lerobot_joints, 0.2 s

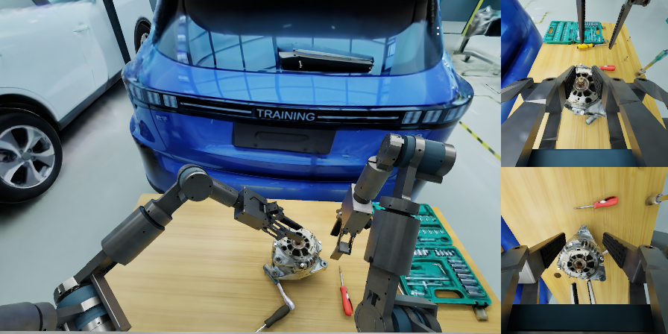R joints 134 -109 -76 -94 -29 132 86, 399 -247 191, 1 3 -100, -97 24 0, 66. L joints -116 -104 135 -86 -42 73 38, 431 -141 205, -1 -77 -64, -100 1 0, 29. Torso joints 138. Base. Camera 50 -1 818, 73 0 -68, 0 -100 1
{"right_j1.pos": 134.2, "right_j2.pos": -108.8, "right_j3.pos": -76.0, "right_j4.pos": -93.9, "right_j5.pos": -29.1, "right_j6.pos": 131.6, "right_j7.pos": 86.1, "right_grip.pos": 71, "left_j1.pos": -115.9, "left_j2.pos": -103.6, "left_j3.pos": 135.4, "left_j4.pos": -85.7, "left_j5.pos": -41.7, "left_j6.pos": 72.9, "left_j7.pos": 38.2, "left_grip.pos": 31, "t1.pos": 138.0, "forward.pos": 0.0, "left.pos": 0.0, "turn_left.pos": 0.0}

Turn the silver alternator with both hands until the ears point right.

{"right_j1.pos": 133.4, "right_j2.pos": -107.5, "right_j3.pos": -77.5, "right_j4.pos": -93.1, "right_j5.pos": -25.8, "right_j6.pos": 130.9, "right_j7.pos": 89.2, "right_grip.pos": 72, "left_j1.pos": -116.6, "left_j2.pos": -101.7, "left_j3.pos": 136.4, "left_j4.pos": -85.5, "left_j5.pos": -43.7, "left_j6.pos": 71.4, "left_j7.pos": 38.0, "left_grip.pos": 31, "t1.pos": 138.0, "forward.pos": -0.3, "left.pos": 0.0, "turn_left.pos": 0.0}
